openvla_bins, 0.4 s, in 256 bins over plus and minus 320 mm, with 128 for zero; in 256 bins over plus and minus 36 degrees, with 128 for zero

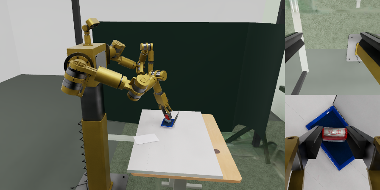R 190 158 1637, 34 77 55, 60 27 -75, 39. L 76 -79 2073, 0 95 31, -10 31 -95, 91. Camera 774, 0 -94 -34

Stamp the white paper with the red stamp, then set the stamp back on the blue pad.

128 129 129 128 128 128 160 128 128 128 128 128 128 255
